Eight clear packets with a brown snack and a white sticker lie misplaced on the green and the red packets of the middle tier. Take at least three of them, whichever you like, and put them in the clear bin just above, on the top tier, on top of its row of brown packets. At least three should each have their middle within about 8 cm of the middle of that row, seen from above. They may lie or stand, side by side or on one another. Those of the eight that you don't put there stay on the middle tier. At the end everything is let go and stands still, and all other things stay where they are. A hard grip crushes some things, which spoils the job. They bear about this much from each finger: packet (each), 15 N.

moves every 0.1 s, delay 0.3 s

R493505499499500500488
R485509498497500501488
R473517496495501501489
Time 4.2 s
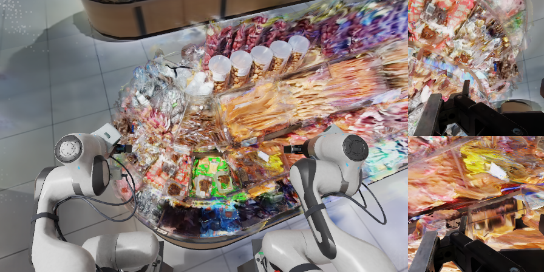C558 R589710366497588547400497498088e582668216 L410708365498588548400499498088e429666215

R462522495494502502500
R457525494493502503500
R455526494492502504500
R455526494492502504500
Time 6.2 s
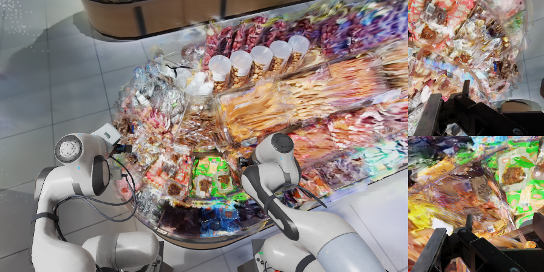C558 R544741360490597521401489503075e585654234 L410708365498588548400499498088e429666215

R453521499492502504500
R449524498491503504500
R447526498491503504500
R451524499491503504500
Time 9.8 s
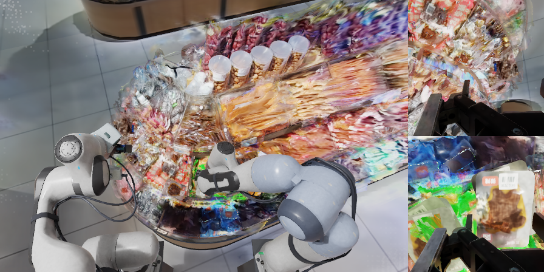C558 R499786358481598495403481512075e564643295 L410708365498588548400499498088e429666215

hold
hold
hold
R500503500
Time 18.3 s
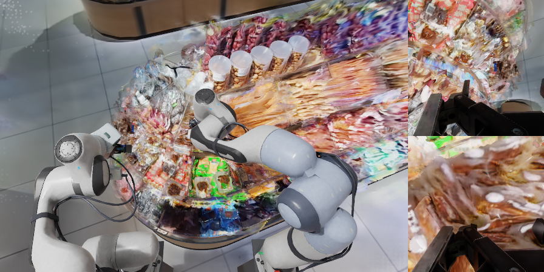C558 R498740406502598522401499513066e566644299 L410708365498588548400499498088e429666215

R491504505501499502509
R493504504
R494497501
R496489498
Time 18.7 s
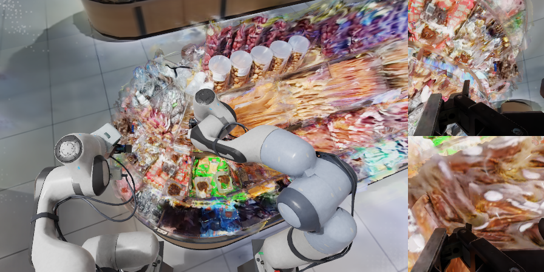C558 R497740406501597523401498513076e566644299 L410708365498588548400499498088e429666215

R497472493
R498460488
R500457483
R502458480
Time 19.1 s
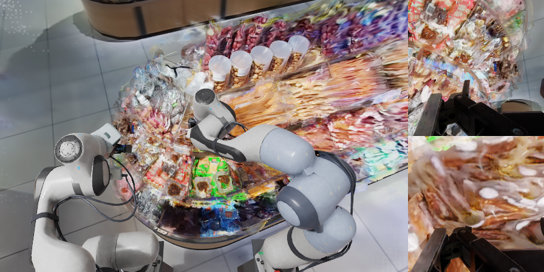C558 R496740408500597524401497512076e565644300 L410708365498588548400499498088e429666215

R502471480
R502482481497499501500
R502492483496498501500
R501496485496498501500
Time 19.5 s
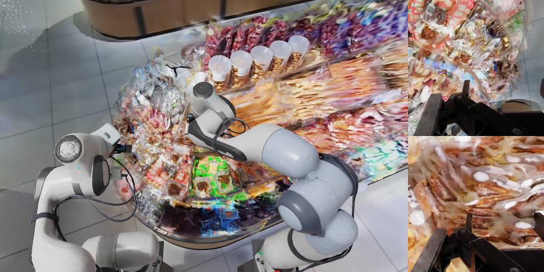C558 R495730408501597526401497513076e566644297 L410708365498588548400499498088e429666215

R501496485496498501500
R501496485496498501500
R501495487497499501500
R502495491
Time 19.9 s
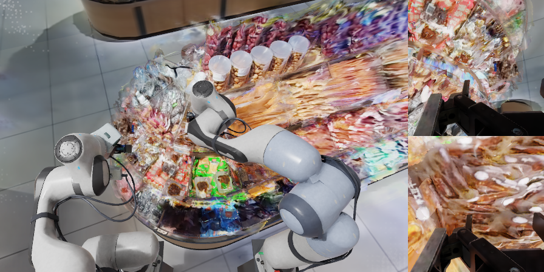C558 R495728407501597526401498513076e566643296 L410708365498588548400499498088e429666215

R502497494
R503500497
R503502499
R503504500
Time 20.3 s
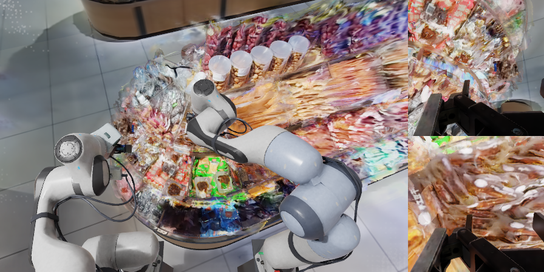C558 R495726404500597523401497512076e566643294 L410708365498588548400499498088e429666215

R502503501
hold
hold
R498499501
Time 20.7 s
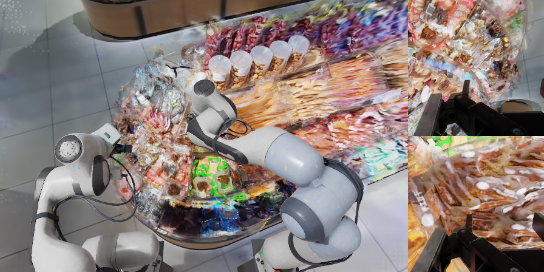C558 R496727403500597523401497512076e566643293 L410708365498588548400499498088e429666215

R498499501
R498499501
hold
hold
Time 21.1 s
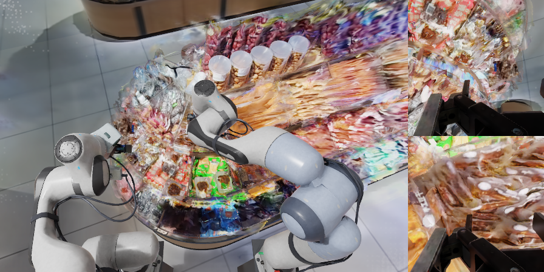C558 R496727403500597522401497512076e566643293 L410708365498588548400499498088e429666215

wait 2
R501500491499499500500
R501500482
R502500468498497501500
R503499457498497501500
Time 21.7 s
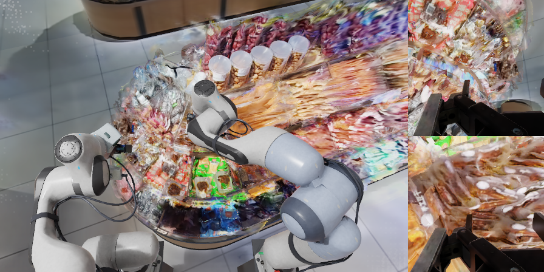C558 R495727403500597523401497512076e567642293 L410708365498588548400499498088e429666215

R505498452499496501500
R507498449499496501500
R508499449499496502500
R508499449499496502500
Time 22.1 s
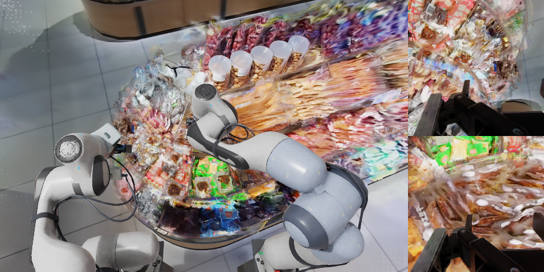C558 R494727397498598520401496510076e567642289 L410708365498588548400499498088e429666215

R507500461499497501500
R507502461499497501500
R506506459499496501500
R505509455498496502500
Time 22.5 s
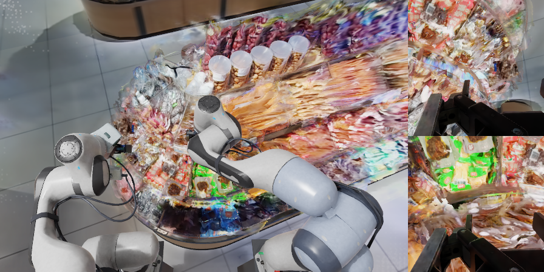C558 R495727380494598518400493506076e570641275 L410708365498588548400499498088e429666215

R505507464499496501500
R505515468498496502500
R504523471498495502500
R503532471497494503500
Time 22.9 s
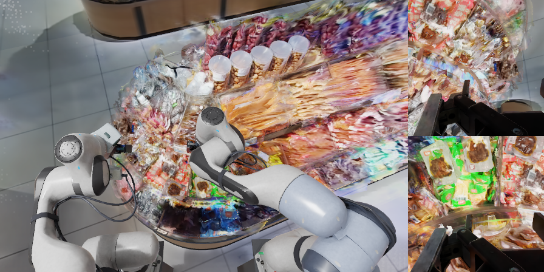C558 R495729368492599515400492503076e573641266 L410708365498588548400499498088e429666215

R503541478497494503500
R502545485497494503500
R502543491497495502500
R500544496497495502500
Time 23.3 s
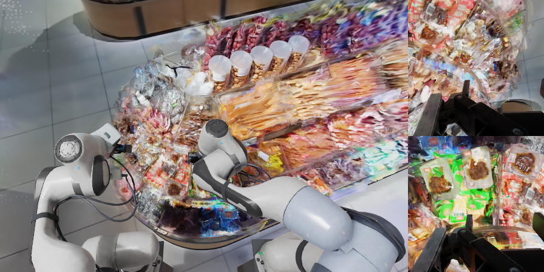C558 R495735359488599512401489498076e576642261 L410708365498588548400499498088e429666215

R496547499496495502500
R493543501496495502500
R492546503495495502500
R491548503495495502500
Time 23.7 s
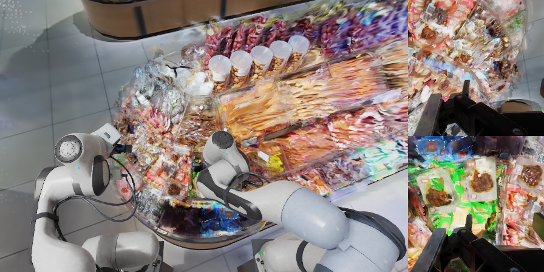C558 R497748356485598510401486494076e577642262 L410708365498588548400499498088e429666215

R490539503495495501500
R490540502495495501500
R489541501495495502500
R489543501496496502500
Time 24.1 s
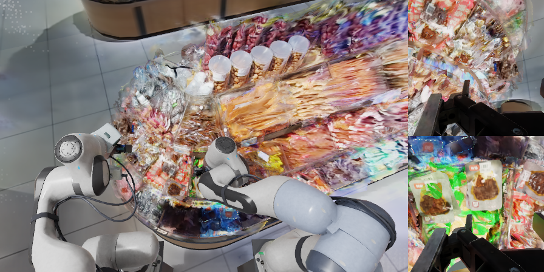C558 R498760356483598508402483491076e574641269 L410708365498588548400499498088e429666215

R491544501496496501500
R491534500497497501500
R490530500497497501500
R490527499498498501500
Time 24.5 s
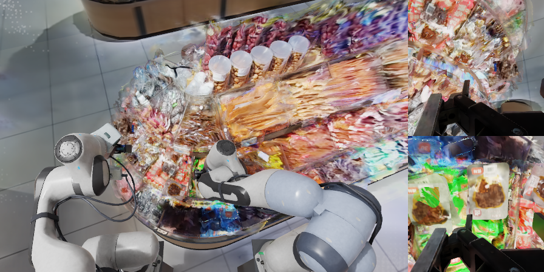C558 R498770357481598505402481488076e570641278 L410708365498588548400499498088e429666215

R490522499
R490522498
R491520498
R491519498
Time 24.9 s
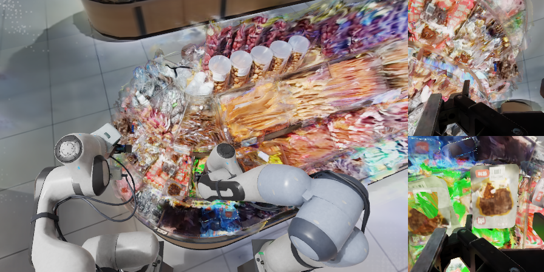C558 R498778357480598504403480487076e567641285 L410708365498588548400499498088e429666215

R491516498498498500500
R491515498498498500500
R490515498
R490514498
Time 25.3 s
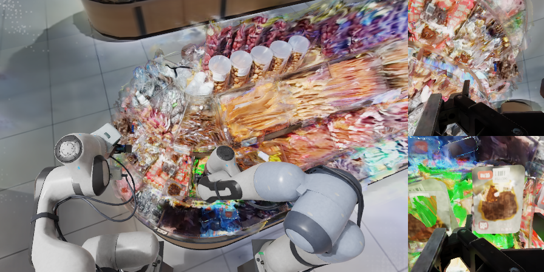C558 R498782357480598504403480487076e566642289 L410708365498588548400499498088e429666215

R490514498
R491514498
R491512498
R491510498
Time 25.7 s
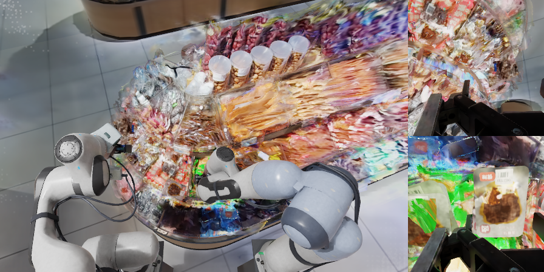C558 R498784357480598503403481487076e565642291 L410708365498588548400499498088e429666215

R491508498
R490507498
R490505499
R491504501
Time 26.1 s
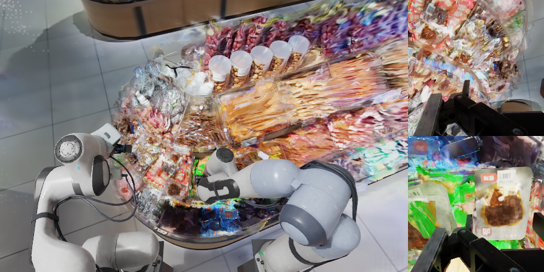C558 R498786357480598503403481487076e564643293 L410708365498588548400499498088e429666215

R493502502
R495500502
R498499501
hold
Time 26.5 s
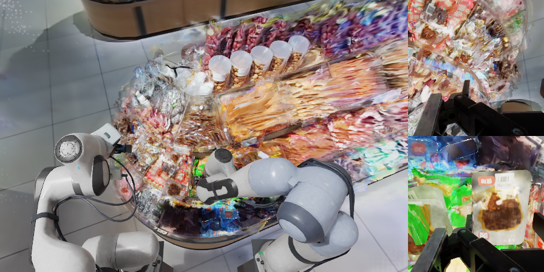C558 R496788356480598502403480486076e563643294 L410708365498588548400499498088e429666215

R502498499
R502499499
R502499499
R502499499
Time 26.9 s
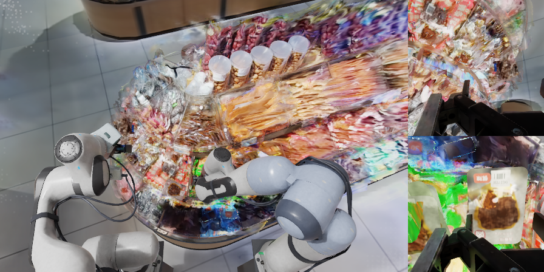C558 R495788357480598502403480486076e562644296 L410708365498588548400499498088e429666215

R502499499
R502499499
R502499499
R502499499
R502503499
R501506499
R501507499
R501510499
R500512500
R500513500
R499514501
R499514501
R498512501
R498511502
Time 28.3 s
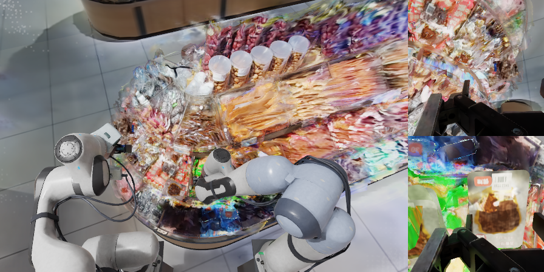C558 R495790356480598501403480486076e561644297 L410708365498588548400499498088e429666215

R498508502
R498507502
R498505502
R498505502
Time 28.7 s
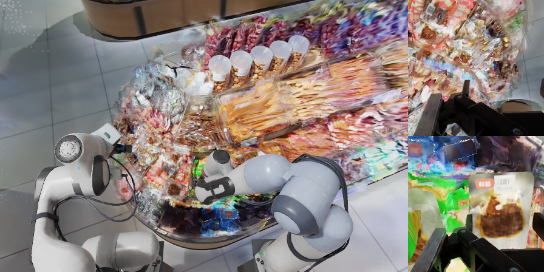C558 R495792356480598501403480486076e561645299 L410708365498588548400499498088e429666215

R498505502
R498505502
R499505502
R499504501
R499502501
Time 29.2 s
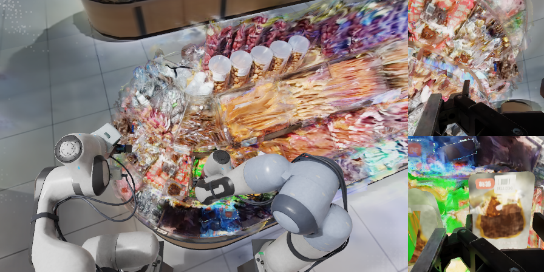C558 R495792356480598501403480486076e560645299 L410708365498588548400499498088e429666215

hold
hold
R499498501
R499498501
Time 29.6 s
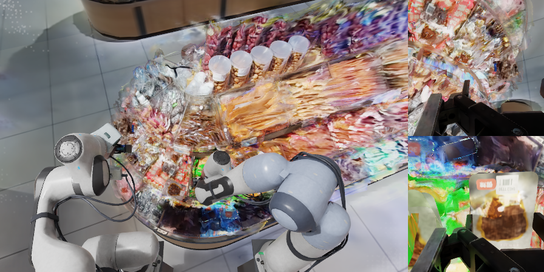C558 R495794356480598501403480486076e560646300 L410708365498588548400499498088e429666215

hold
hold
hold
hold
hold
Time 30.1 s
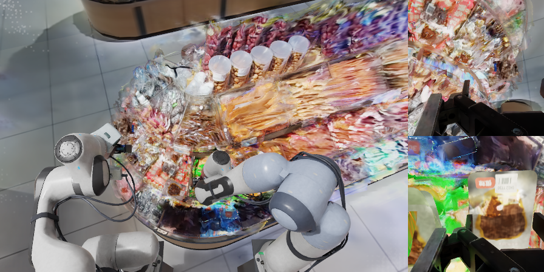C558 R494793357480598502403480486076e560646300 L410708365498588548400499498088e429666215

R501500499500500499490
R501500499500500499490
R501500500500500500491
hold
hold
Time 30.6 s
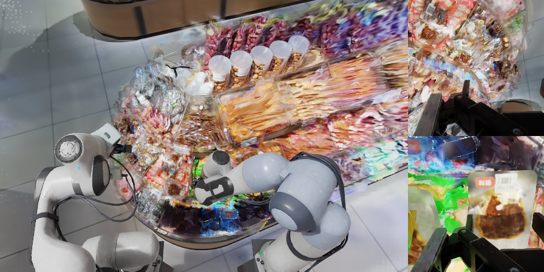C558 R494793357480598502403480485071e560646300 L410708365498588548400499498088e429666215

hold
R501493499
R501487499
R501472499
R501458499
R502443498
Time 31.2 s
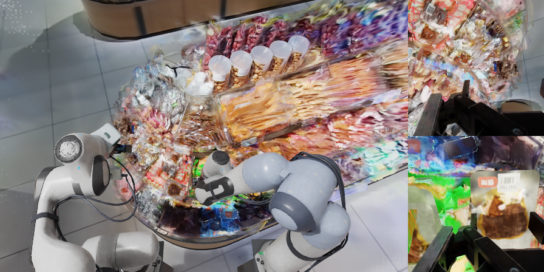C558 R494793357480598502403480485066e560645300 L410708365498588548400499498088e429666215

R503434497
R505441496
R506451496
R506470497
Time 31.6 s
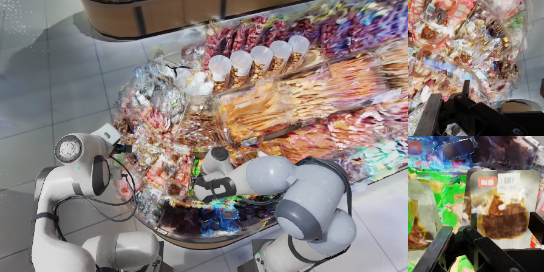C558 R493785357480598501403481484066e563643294 L410708365498588548400499498088e429666215

R505485497
R505494498
R505498498
R505499498
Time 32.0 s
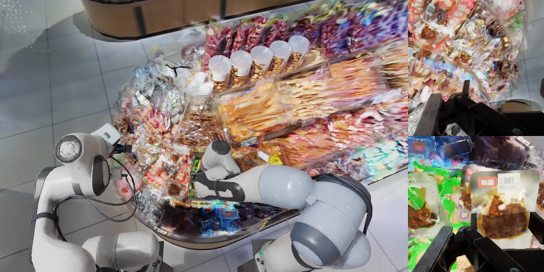C558 R493772356480598502403481484066e568641282 L410708365498588548400499498088e429666215

R505498498
R504498498
R503497498
R502497498
R501497499
